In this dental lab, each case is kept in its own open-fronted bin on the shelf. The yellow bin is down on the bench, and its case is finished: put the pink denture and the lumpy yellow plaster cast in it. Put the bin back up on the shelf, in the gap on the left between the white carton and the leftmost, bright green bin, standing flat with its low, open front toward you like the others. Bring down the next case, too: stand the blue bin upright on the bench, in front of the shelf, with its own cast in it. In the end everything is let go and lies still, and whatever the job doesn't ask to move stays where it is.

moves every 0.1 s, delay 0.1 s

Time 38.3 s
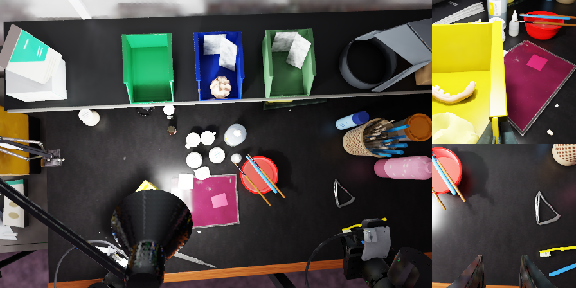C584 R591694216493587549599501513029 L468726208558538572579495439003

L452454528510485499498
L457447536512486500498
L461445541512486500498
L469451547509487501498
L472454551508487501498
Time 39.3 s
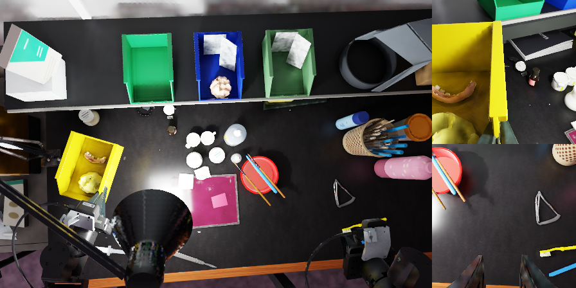C584 R591694216493587549599501513029 L443705246525534591597497474003

L492461534509491501498
L493466524508493501498
L494471517507495501498
L495476509506496501498
L497477505506497501498
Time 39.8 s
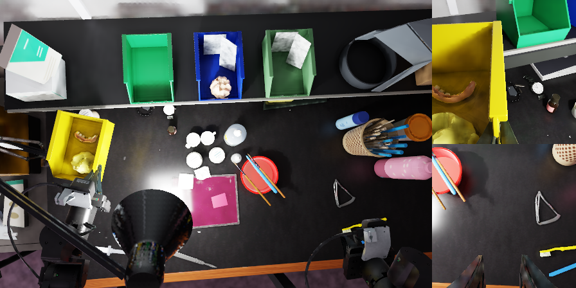C584 R591694216493587549599501513029 L441700256519531593598498481003

L497478502506498501498
L498477502506499500498
L498478502506499500498
L498477502506499501498
L498480501506499501498
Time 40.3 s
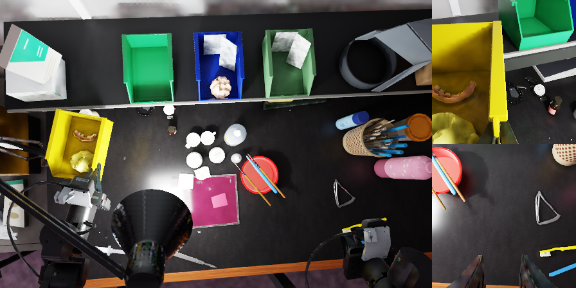C584 R591694216493587549599501513029 L441699257518531593598498482003

L498485500505499501498
L499489499504500500498
L499490498
L500492498
L500493498
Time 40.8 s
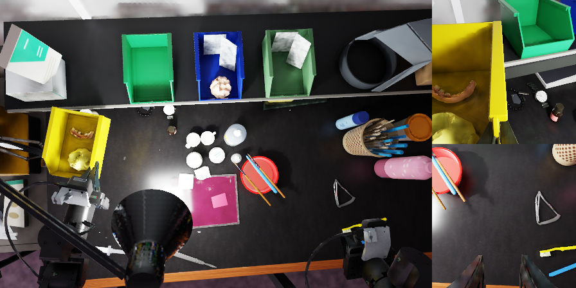C584 R591694216493587549599501513029 L441697257517528594598498483003

L500494498
L500497499
L499500499
hold
hold
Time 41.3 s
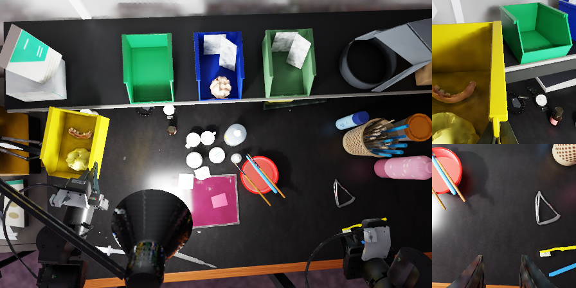C584 R591694216493587549599501513029 L441695257517526595598499482003

hold
L501502500
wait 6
L501501505
L503501510499499501498
L506501525
L509502539498498501498
L511510550496497501498
L511515553494495500498
L508514550494495500498
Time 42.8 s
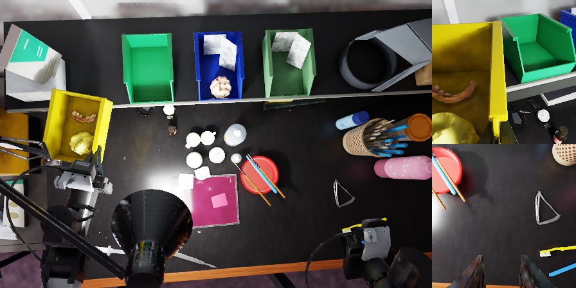C584 R591694216493587549599501513029 L444692269517525595598500483003

L506512545495494500498
L504510538496494500498
L504511533496495499498
L503513524495496499498
L502515519495496499498
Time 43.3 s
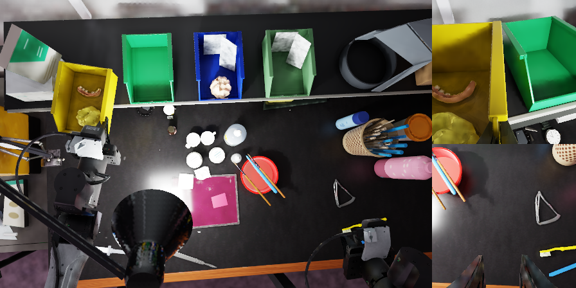C584 R591694216493587549599501513029 L446692284513528595599501486003

L501515512496497499498
L502514509497498499498
L502514507497498499498
L502514506497498499498
L502515506497498499498
L502515506497498499498
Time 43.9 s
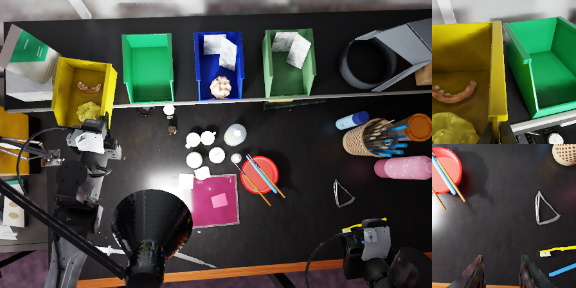C584 R591694216493587549599501513029 L446692286511529595599501488003

L502513505497499499498
L501508503
hold
L500498500
hold
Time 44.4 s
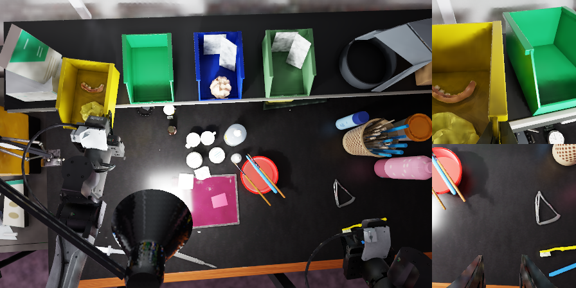C584 R591694216493587549599501513029 L447696288510531594599499489003

hold
hold
L501500503
L502500507499499500498
L504501515
L505503521499498500498
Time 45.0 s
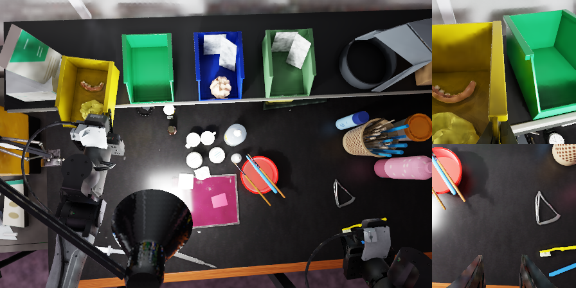C584 R591694216493587549599501513029 L448695290510531594599499490003

L504506525499497500498
L503506526499496500498
L502505526499496500498
L501503526499496500498
L501502526500496500498
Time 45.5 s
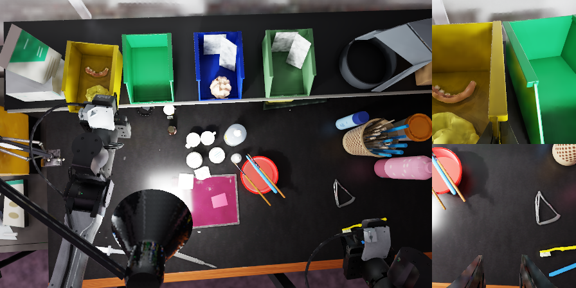C584 R591694216493587549599501513029 L450696300507533594600499493003

L500502526500496500498
L499508520500496500498
L497513515500496500498
L496515508
L496514504
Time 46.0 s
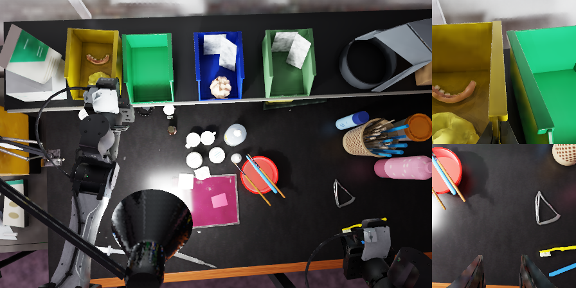C584 R591694216493587549599501513029 L450698308503533594600499497003

L497508502
L497506501
L497508501
L497508501
L497508501
L497508501
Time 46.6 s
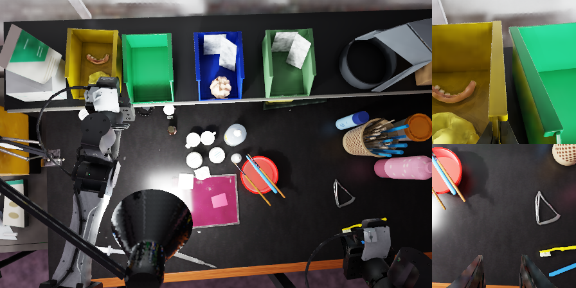C584 R591694216493587549599501513029 L450699309502533594600499498003

L497508500
L497509500
L498510500
L498509500
L499507500
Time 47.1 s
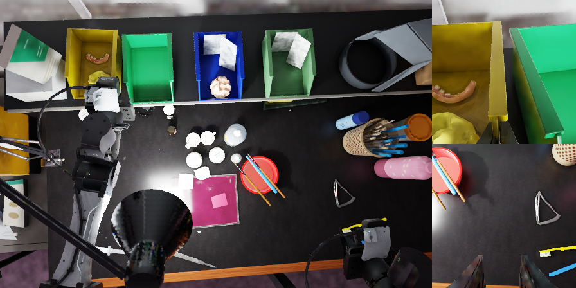C584 R591694216493587549599501513029 L450699309502532595600499498003

L500504500
L500503500
L500502500
L500503500
L500502500
L500502500
L500502500
L500502500
L500502500
L500502500
L500502500
L500502500
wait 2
L500502500499500500514
L499502499499500500514
L499499495500500500510
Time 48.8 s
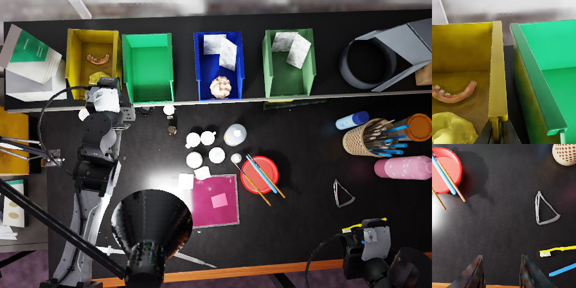C584 R591694216493587549599501513029 L450700309502533594600499498010

L499497491
L499489478502502500500
L498477466503503500500
L494476455503506500500
L491473451505507500500
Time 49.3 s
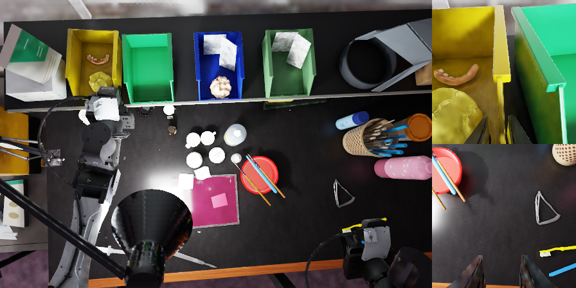C584 R591694216493587549599501513029 L449703303502533594600500498015

L488472454506508500500
L487471460506508500500
L491471470506508500500
L496472477506507500500
L502473485506506500500
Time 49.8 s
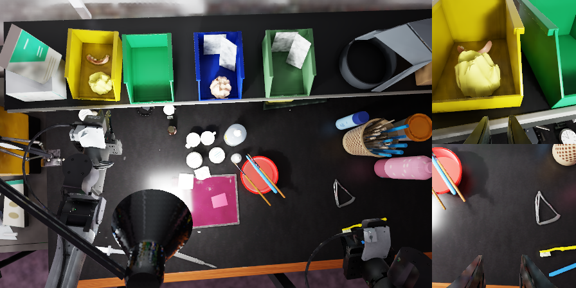C584 R591694216493587549599501513029 L443702288507532595600499492015

L503474490505505500500
L503474493505504500500
L502473493505503500500
L501473493505503500500
L501473493505503499500
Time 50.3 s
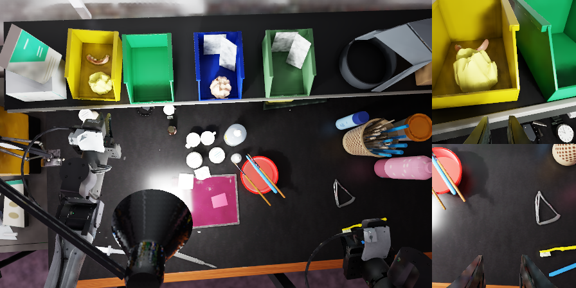C584 R591694216493587549599501513029 L444702287510532594600500490015

L500476494505502499500
L500486497
L501497499
L500504500
L500504501
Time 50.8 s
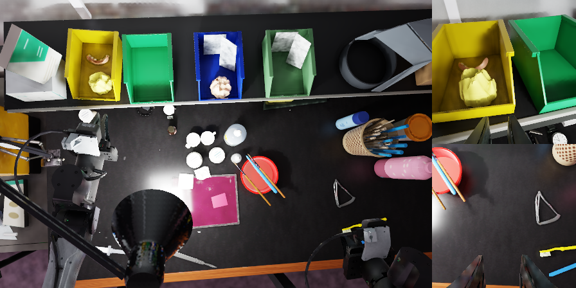C584 R591694216493587549599501513029 L444695285512527596599499488015

L500502501
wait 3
L500502501
L499502501
L500502501
L499502501
L499502501
L499502501
L500502501
L500502501
L500502501
hold
R496500504501501500495
R491500508503501500495
R481499520506501501500
R472500527508501501500
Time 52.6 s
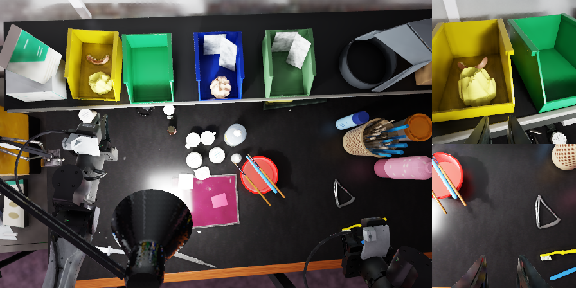C584 R589693218493585552599500513025 L444695285512527596599499488015

R462503536510503502500
R457507542511504502500
R455509545511506503500
R456510546511507502500
R457509546512508502500
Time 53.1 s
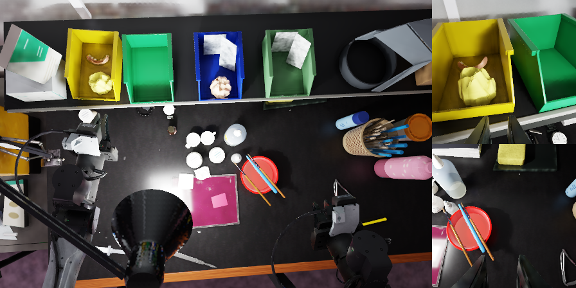C584 R570690237488570570599500517025 L444695285512527596599499488015

R457509547512508501500
R458509547512508501500
R458509548513507500500
R459505549514507500500
R458500551515506500500
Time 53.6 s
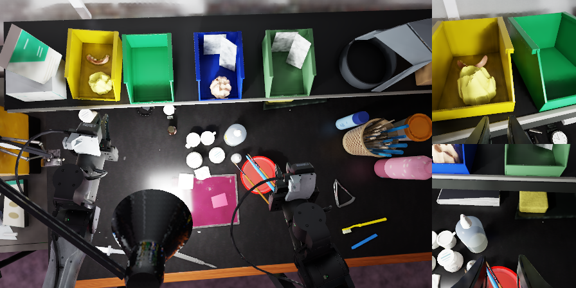C584 R549692259488553584599501514025 L444695285512527596599499488015

R459494553516506501500
R459493554516505501500
R466495551513505500500
R471499548511504500500
R483500542508503499500
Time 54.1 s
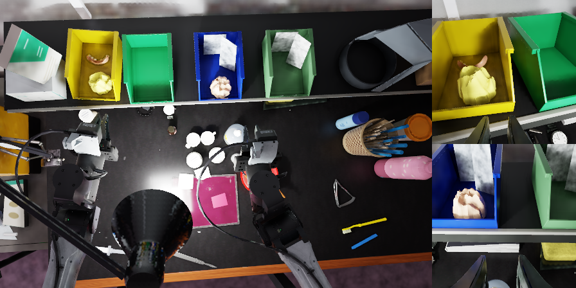C584 R531694282490536593599501510025 L444695285512527596599499488015

R490502537505502498500
R495500527503501498500
R497497521503501499500
R501496513
R501496508
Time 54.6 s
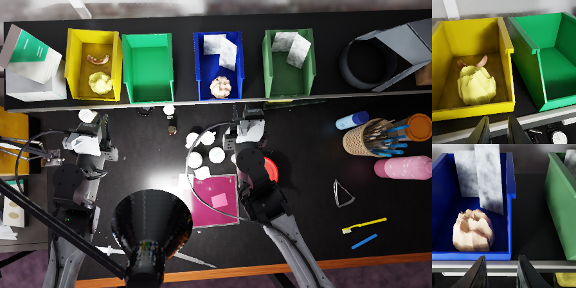C584 R526696293491532594600500509025 L444695285512527596599499488015

R500497505
R500497505
R500497505
R500497505
R500498504
R501499503
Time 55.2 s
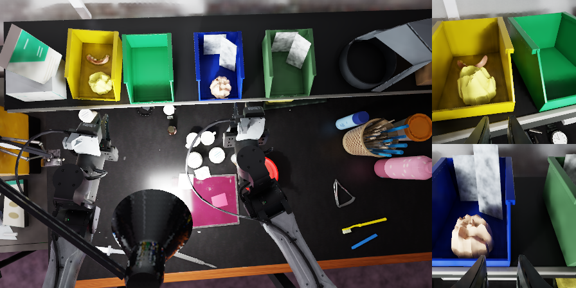C584 R526696294491531595600500509025 L444695285512527596599499488015

R501499501
R501500501
R501500500
hold
R501500504
R501502508
R502504517
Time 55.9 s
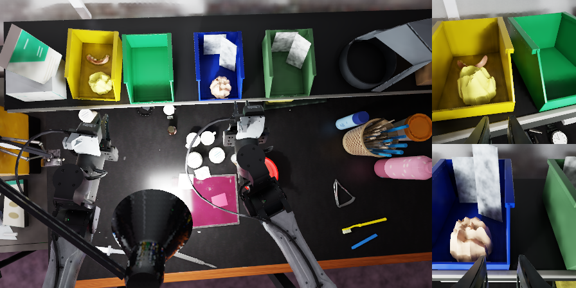C584 R526695296492530595600500509025 L444695285512527596599499488015

R502507523
R500510527
R498513529
R496512525
R494511521
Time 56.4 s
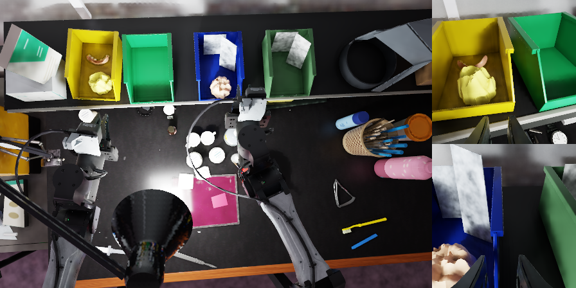C584 R528697307495529596600499506025 L444695285512527596599499488016

R494507514
R494505510
R494503504
R495503501
R496504499
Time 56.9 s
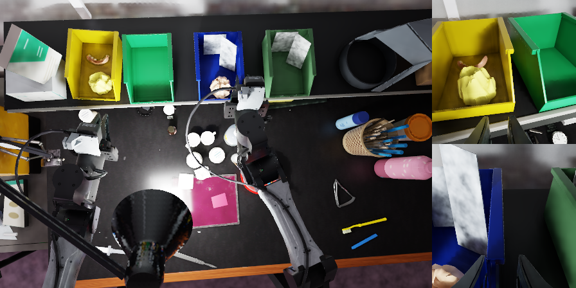C584 R528699313495529596600499506025 L444695285512527596599499488016

R496504499
R496505499
R496504499
R497504499
R497503500
R498502500
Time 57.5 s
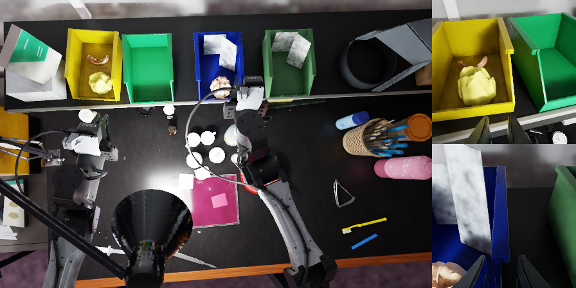C584 R527700312493530595600500508025 L444695285512527596599499488016

hold
hold
hold
hold
R500499500500501500474
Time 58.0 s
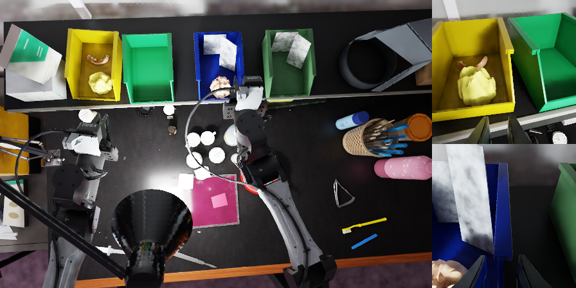C584 R527700312492530595600499508025 L444695285512527596599499488016

R500499500500501500474
R500500500500501500494
hold
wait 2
R499494499
R500488499
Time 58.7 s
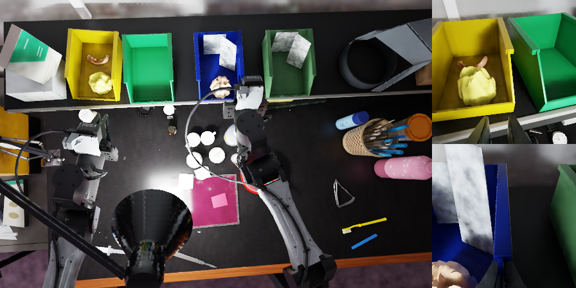C584 R527700313493531595600500508003 L444695285512527596599499488016

R502481494
R502475489
R506476473
R511476458
R515477438
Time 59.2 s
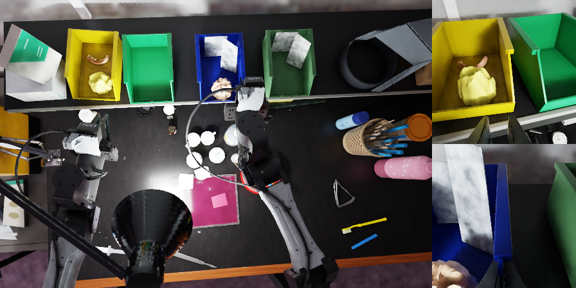C584 R528699309493533594600499508003 L444695285512527596599499488016

R516477428
R518477422503500501498
R521477422504501501498
R527478428504501502498
R532479434505502502498
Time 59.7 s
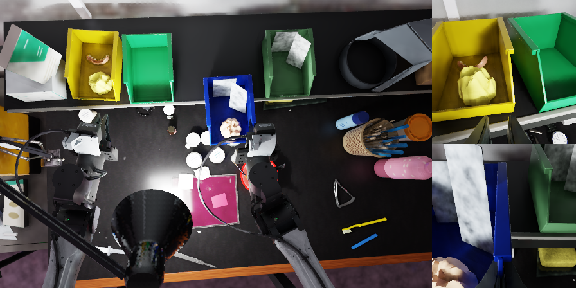C584 R534698282492535593600498509003 L444695285512527596599499488016

R543484445505502502497
R552488454505502503498
R563493467505501503498
R571497476505501503498
R569503482505499502498
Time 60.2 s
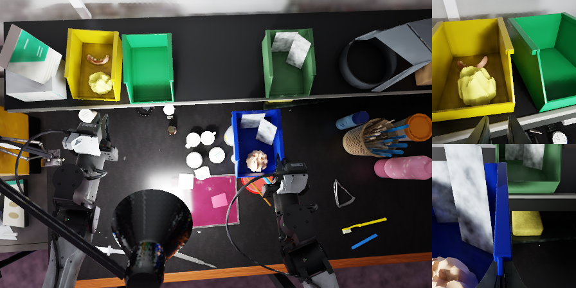C584 R554699263495535594600498506003 L444695285512527596599499488016

R563510484504496502497
R556519483504494502497
R551525482504493502497
R543533480503492501498
R537538480503492501498
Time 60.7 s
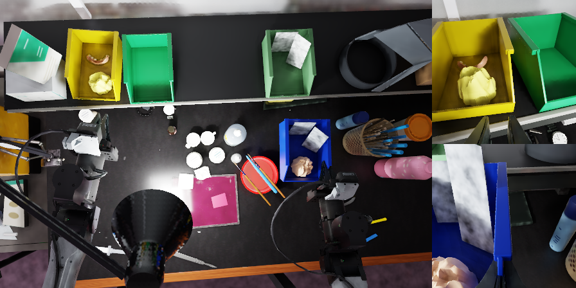C584 R586710259500533594600500501003 L444695285512527596599499488016

R529544481502492501497
R524553482499492501498
R516553483499493501498
R511548485500493501498
R504541488500494501497
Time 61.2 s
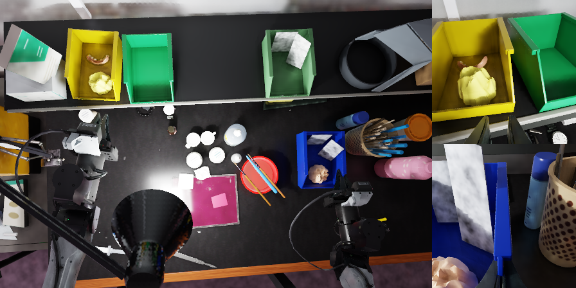C584 R602728254497530595600500503003 L444695285512527596599499488016

R500538489499495502497
R496530490500496502498
R495525491500497501497
R495517492
R495512492
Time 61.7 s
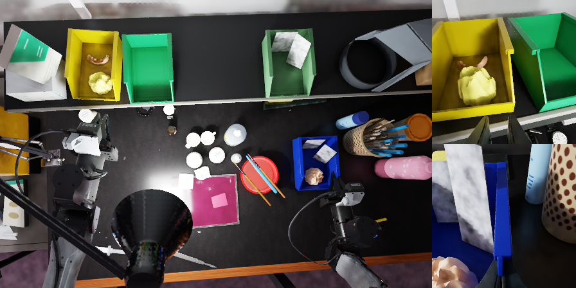C584 R604744253494531595600500506003 L444695285512527596599499488016

R496504492
R496502492
R496502491
R496502491
R496502491
R496502491
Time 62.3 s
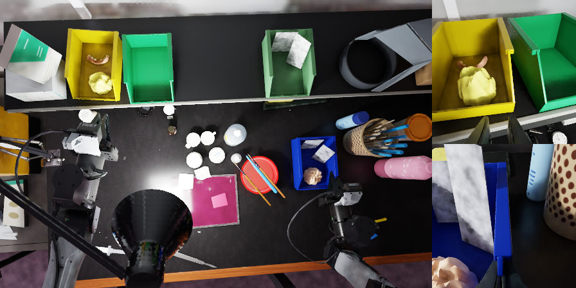C584 R604744253494530595600500506003 L444695285512527596599499488016

R497502493
R497502495
R498502496
R498502496
R499501497
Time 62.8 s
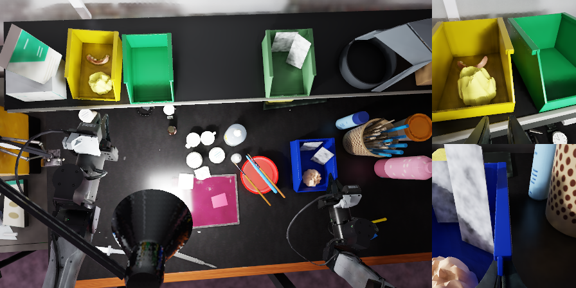C584 R603744252493529595600500507003 L444695285512527596599499488016

R499501498
R500501500
hold
hold
R500500500499500501519
R500499500500500501519
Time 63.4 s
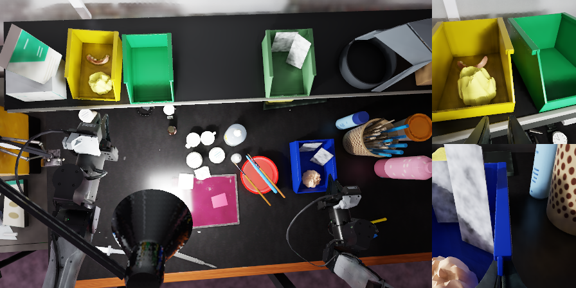C584 R603745251493530595600500508005 L444695285512527596599499488016

R501494495501500500513
R503487492
R505478478503500499500
R506469468504500499500
R505463466505499498500
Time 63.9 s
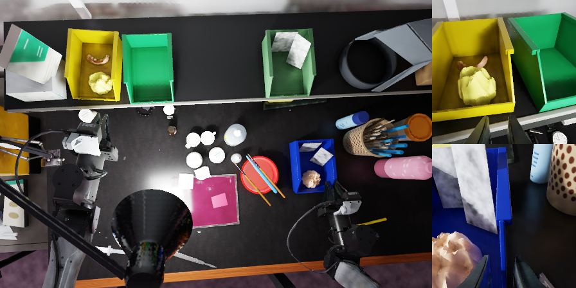C584 R603745244492535593600504507020 L444695285512527596599499488016

R503460470506498497500
R501467479506498497500
R501473487506498497500
R500484495504498497500
R500490499503499498500
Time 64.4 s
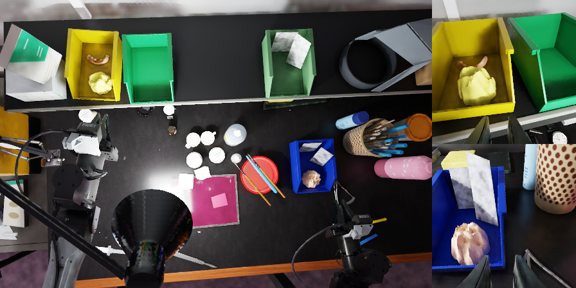C584 R604734232492532594600503507020 L444695285512527596599499488016

R501493502503499498500
R502494502502500498500
R502494502502500498500
R502494502502500498500
R502493502503500498500
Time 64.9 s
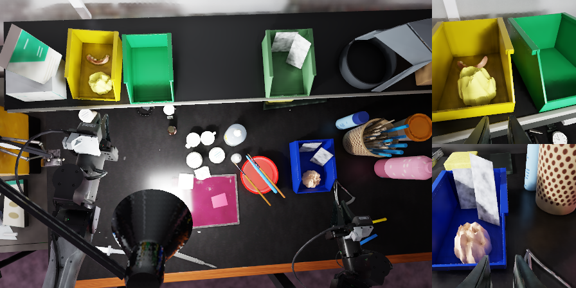C584 R604734232492532594600503508020 L444695285512527596599499488016

R502494502
R501495502
R501497501
R501498501
R500498501
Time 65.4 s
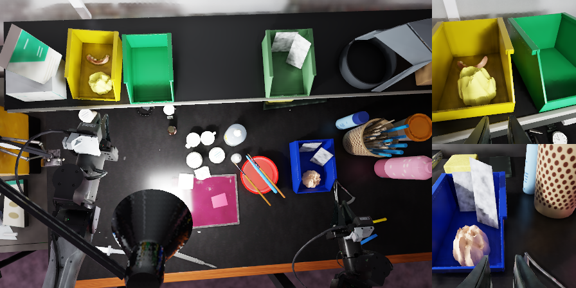C584 R604733232492530595600502508020 L444695285512527596599499488016

hold
hold
hold
hold
hold
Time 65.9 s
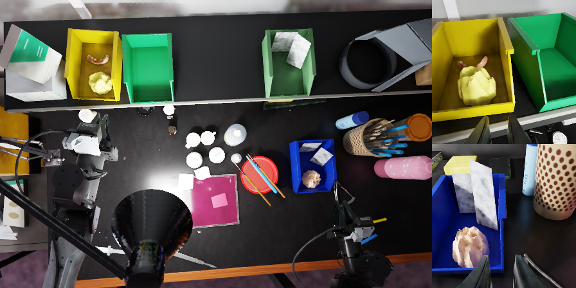C584 R604732232492530595600501508020 L444695285512527596599499488016

hold
hold
hold
hold
hold
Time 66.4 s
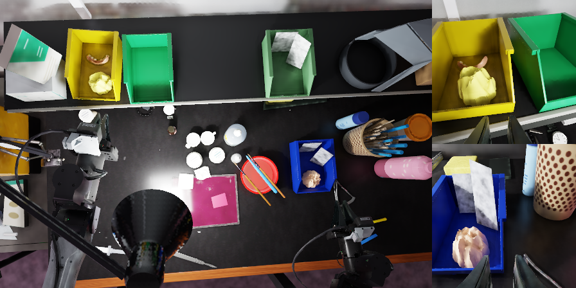C584 R604732232492530595600501508020 L444695285512527596599499488016

hold
hold
hold
